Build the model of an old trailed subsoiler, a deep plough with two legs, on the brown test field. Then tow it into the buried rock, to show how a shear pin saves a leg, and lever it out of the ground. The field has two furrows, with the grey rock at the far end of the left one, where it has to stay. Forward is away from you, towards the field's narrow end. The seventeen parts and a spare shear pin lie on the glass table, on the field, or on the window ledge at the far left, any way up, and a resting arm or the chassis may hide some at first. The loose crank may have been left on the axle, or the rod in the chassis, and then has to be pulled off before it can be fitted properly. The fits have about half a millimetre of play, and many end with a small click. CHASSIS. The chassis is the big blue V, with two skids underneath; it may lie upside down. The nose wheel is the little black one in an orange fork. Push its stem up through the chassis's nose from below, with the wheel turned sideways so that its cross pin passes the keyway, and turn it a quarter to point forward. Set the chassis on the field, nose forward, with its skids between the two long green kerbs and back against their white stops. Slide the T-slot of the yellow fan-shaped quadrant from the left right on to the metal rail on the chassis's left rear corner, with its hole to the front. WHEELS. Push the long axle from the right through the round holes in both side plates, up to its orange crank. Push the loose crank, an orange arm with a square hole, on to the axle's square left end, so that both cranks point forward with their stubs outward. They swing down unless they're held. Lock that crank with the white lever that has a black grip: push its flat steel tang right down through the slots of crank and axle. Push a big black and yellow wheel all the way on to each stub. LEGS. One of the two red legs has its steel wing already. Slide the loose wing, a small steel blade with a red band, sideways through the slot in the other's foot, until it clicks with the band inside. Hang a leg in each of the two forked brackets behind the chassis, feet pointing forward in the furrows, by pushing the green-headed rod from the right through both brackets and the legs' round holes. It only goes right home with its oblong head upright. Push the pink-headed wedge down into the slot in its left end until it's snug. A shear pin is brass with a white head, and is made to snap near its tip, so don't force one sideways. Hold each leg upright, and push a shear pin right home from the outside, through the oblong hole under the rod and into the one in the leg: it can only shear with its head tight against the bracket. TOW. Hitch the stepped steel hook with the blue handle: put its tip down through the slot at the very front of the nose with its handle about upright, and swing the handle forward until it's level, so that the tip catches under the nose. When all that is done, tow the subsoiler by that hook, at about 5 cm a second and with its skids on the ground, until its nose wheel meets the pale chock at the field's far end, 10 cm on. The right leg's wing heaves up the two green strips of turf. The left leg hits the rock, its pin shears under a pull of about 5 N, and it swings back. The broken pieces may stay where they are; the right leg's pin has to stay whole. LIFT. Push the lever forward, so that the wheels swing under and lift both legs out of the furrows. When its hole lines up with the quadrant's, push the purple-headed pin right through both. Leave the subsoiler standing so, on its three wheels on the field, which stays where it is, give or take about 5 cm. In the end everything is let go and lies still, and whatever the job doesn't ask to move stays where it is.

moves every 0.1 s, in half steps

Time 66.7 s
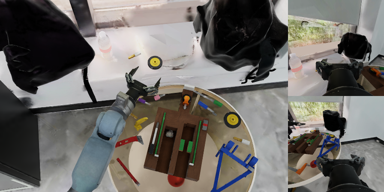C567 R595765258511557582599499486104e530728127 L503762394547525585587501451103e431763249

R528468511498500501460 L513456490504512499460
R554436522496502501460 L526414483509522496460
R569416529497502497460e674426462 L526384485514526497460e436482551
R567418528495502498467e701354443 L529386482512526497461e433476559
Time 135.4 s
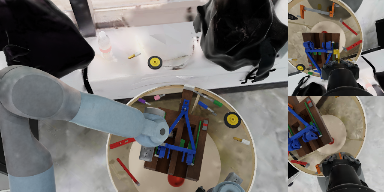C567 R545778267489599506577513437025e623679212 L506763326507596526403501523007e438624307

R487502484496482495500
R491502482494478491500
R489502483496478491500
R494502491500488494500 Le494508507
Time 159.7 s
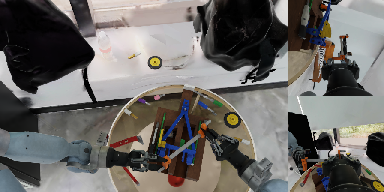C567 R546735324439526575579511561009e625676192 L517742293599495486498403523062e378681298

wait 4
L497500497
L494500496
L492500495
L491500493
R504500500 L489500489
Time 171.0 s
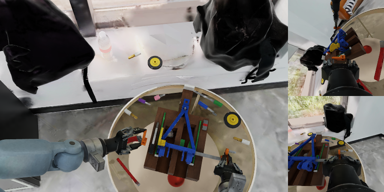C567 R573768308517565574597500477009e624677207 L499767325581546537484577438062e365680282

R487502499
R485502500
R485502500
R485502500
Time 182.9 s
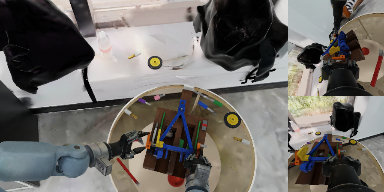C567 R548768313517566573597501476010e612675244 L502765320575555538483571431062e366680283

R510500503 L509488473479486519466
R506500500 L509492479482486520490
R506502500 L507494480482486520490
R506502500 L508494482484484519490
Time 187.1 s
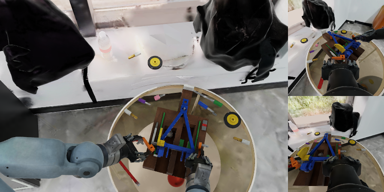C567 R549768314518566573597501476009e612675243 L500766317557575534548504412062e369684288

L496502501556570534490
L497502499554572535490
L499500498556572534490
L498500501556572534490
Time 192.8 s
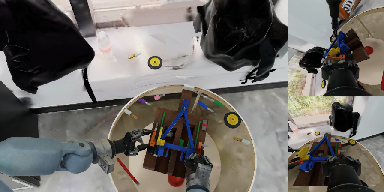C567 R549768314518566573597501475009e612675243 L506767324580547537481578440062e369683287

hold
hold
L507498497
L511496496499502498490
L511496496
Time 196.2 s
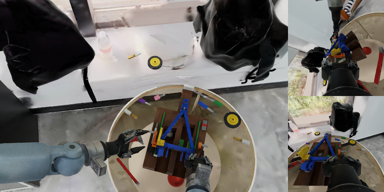C567 R549768314518566573597501476009e612675243 L501762321580547537482578440072e363679279

L505494496
L503498497
L503498497
L501498497
L501498497
L503498497
L501498497
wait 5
L502502493493494509460
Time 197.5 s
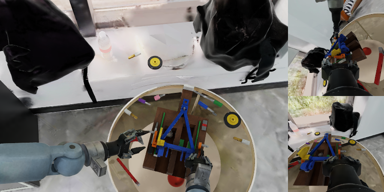C567 R549768314518566573597501476009e612675243 L501762320579549537481577439067e363679279

L502506489485488517460
L511496483485488517465
L509496484485488517484
L509496484485488517495
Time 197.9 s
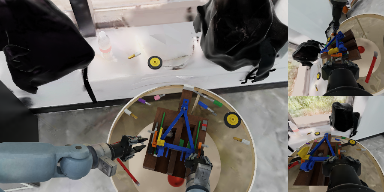C567 R549768314518566573597501476009e612675243 L500764318567564538478566428028e366680283

L509498486487488516500
L511498485487488516500
L509500484485486517500
L509496490467462493500
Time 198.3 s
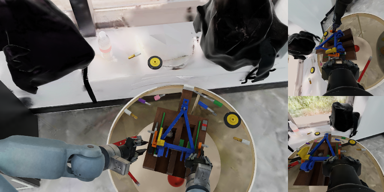C567 R549768314518566573597501476009e612675243 L501765315555575537484552416028e371680291

L507494497452436471500
L501500502446426465500
L500500500443426464500
L499500503446426465500
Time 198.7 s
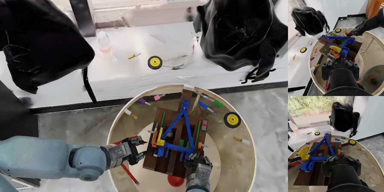C567 R549768314518566573597501476009e612675243 L501764315555576535542511410028e371683291

L497500503446426467500
L498502501444426466500
L501500502446426465500
L499504496466450490500
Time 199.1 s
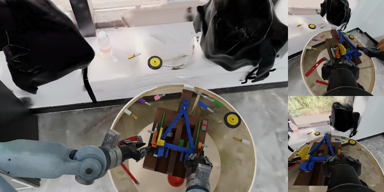C567 R549768314518566573597501476009e612675243 L500765315553577535580468449028e372686291

L498508490484476513500
L511500483489486515500
L508500486489486515500
L508500488488484518500
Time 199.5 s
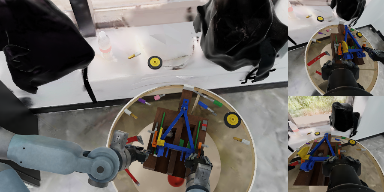C567 R549768314518566573597501476009e612675243 L499767312538587532590474464028e382689301

L507500491489484517500
L508500493491484516500
L505504492490482519500
L509500496495490510500
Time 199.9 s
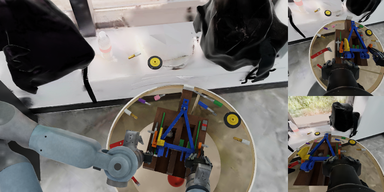C567 R549768314518566573597501476009e612675243 L499768309523593530596484477028e395691311

L508498503
hold
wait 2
L501506504
L504510505
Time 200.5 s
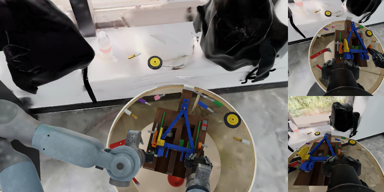C567 R549768314518566573597501476009e612675243 L500768310522593530596484477028e397691312

L503514503
L505516502e510478509
L503516503e511472513
L503512507
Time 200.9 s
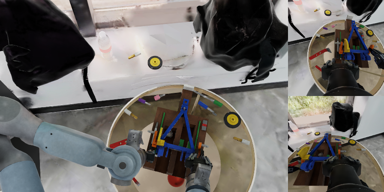C567 R549768314518566573597501476009e612675243 L501771311522593530596484477028e398688313

L503514503
L503514503
L503512501e512484508
L503512501e514480509
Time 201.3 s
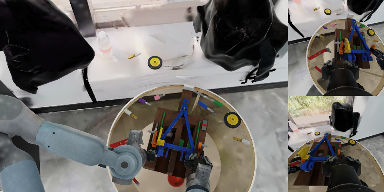C567 R549768314518566573597501476009e612675243 L501773312522593530596484477028e399687314

L504512505
L504516505
L504514505
L503516503e514490508
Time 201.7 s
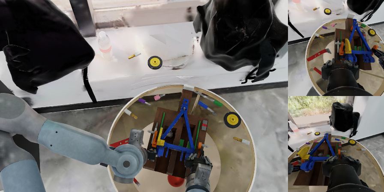C567 R549768314518566573597501476009e612675243 L502776313522593530596484477028e401687314

L505516502e514488509
L501514504
L501514504499500503500
L503510503
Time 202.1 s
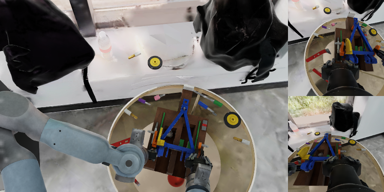C567 R549768314518566573597501476009e612675243 L502778314522593530596485477028e402685315

L502506499
L500504496
L500504496
L500504496
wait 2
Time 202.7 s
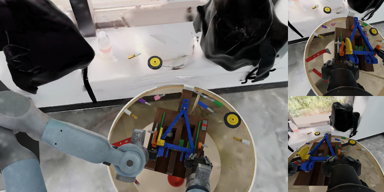C567 R549768314518566573597501476009e612675243 L503779314521593530596485477028e403686316

hold
hold
L500500500500500500473
L500500500500500500473
L500500500500500500483
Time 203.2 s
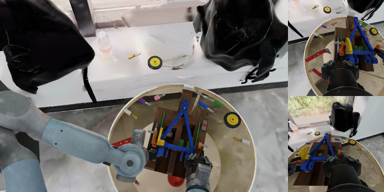C567 R549768314518566573597501476009e612675243 L503779314521593530596485477015e403686316

L500500500500500500485
L500500500500500500485
L500500500500500500485
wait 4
L490492502
L481484505
L463470510
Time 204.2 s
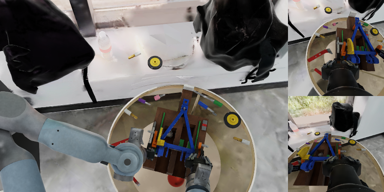C567 R549768314518566573597501476009e612675243 L499778315521593529596486477016e399684314

L453458512
L458434519503508501490
L466414522506518504490
L484408530508526505490
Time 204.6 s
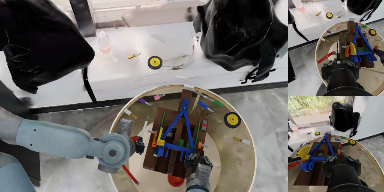C567 R549768314518566573597501476009e612675243 L491765318521594528594489468016e388677307

L494416528509530507490
L499420530509530507490
L498424533509528507490
L499452526508516503490
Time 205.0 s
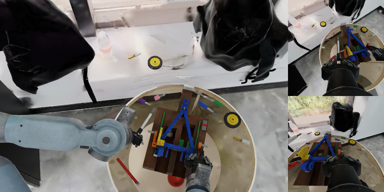C567 R549768314518566573597501476009e612675243 L491750323521593529585496448016e384671304

L501482513
hold
hold
R499500498 L498470511504512505490
R499500496 L497442520506526509490
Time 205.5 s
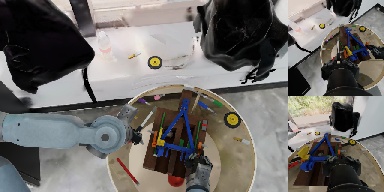C567 R549768314518566573597501476009e612675243 L490746324521594528581500441016e384669303

L502450523506516504490
L501452523508516503490
R499500496e495484508 L498442522507526508490e499404477
Re493480509 L500452522506516504490e501402476
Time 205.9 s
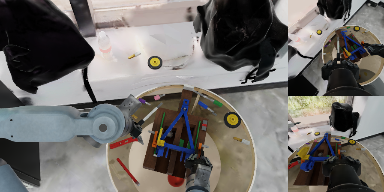C567 R549768313518566573597501475009e611674244 L491736327522593528571504430016e385657301

L491474521515544516490e556252418
R499500498 L496494506521580526490
R499500496 L469494514531604541490e613234376
R499500496 L446496517536616548490e588308390
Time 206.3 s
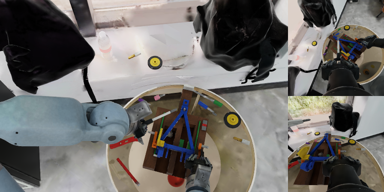C567 R549768313518566573597501475009e611673245 L498734328528591530537519409015e395627292

R498500494e494486507 L440498511536626555490e566370412
R499500496e495486508 L443504503536630559490e558404428
R499500496 L448506499537634561490e562420439
R499500496 L454508497537636561490e559432447
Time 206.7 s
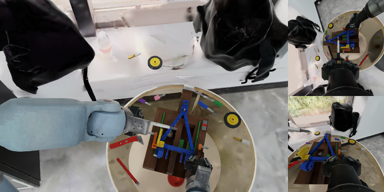C567 R549768312518566573597501475009e610672246 L496733329527591532467540414015e404612282

L458508497538634558490e550448457
L467506498536628553490e537464468
L475506497532618548490e528476478
L486504497527604541490
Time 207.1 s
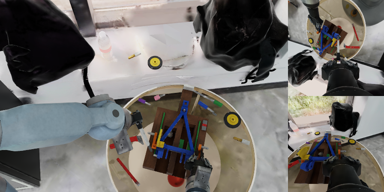C567 R548768312518566573597501475009e610672246 L492734328524592532406530484015e411605277

L495502498523592532490
L498500501522590530490
Re496490506 L497500499522590530490
Re496490506 L499500498522590530490e478514511
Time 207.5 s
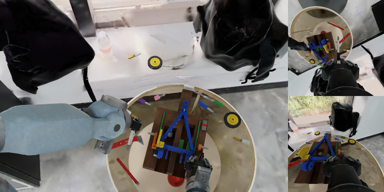C567 R548768312518566573597501475009e610671246 L491735328524592531415504553015e412604276

L499500498522590530490e470520516
L504500494522592528490
L502500495520590529490
L504502494520590529490
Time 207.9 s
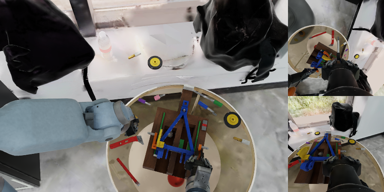C567 R548768312518566573597501475009e609671247 L490735328524592530472477593015e408607278

L503500497522590528490e517486489
L501500497522590528490e535470475
L494500500523590532490
L497502497523590532490
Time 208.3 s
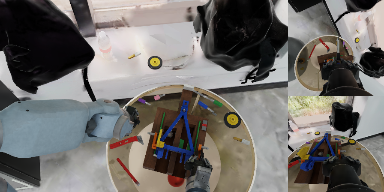C567 R548768312518566573597501475009e609670247 L490735328525593529543463582015e412604276

L497500499522590530490
L497500497522590530490
L493494483506562521490
L491486465488534513490
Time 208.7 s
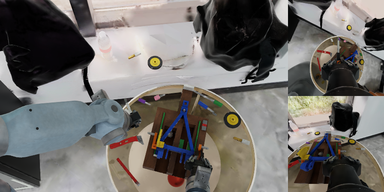C567 R548768312518566573597501475009e609670247 L489734325523595523585469543015e417601272

L495478470485528510490
L495476472487528510490
L498480468487528510490
L500482466486528508490
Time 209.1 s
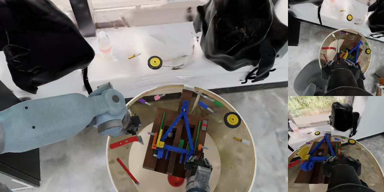C567 R548768312518566573597501475009e609670247 L487731317518598507595481526015e416600271

L505492464486528508490
L508500460485528510490
L513514452485530512490
L521524449485530510490
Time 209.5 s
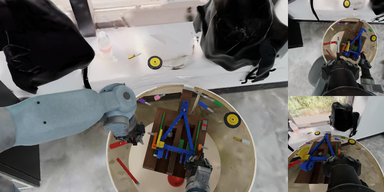C567 R548768312518566573597501475009e609670247 L489732307511599493599490508015e420601275

L524536446485528510490e533522556
L525542449487524510490e535528562
L523532459489518504490
L520530462490518506490
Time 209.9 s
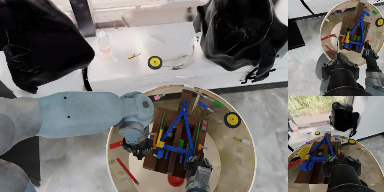C567 R548768312518566573597501475009e609670247 L493739298503598482600496492015e427605285

L521530462490518506490
L520530462491518506490e524534551
L513518478495512504490e501536547
L514518486494508502490
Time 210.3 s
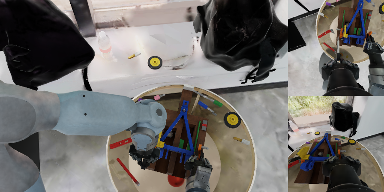C567 R548768312518566573597501475009e609670247 L496744292497597477598499482015e432610293

L514520497496508501490
L512522497496506501490
L510516498496504501490e500534534
L508512499496504501490e492536535
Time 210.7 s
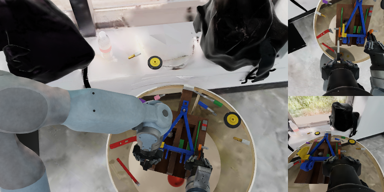C567 R548768312518566573597501475009e609670247 L498748292494597475598501478015e435615298

L512512497497504499490
L508510499498504501490
L506510500
L506510500498504501490e498524522
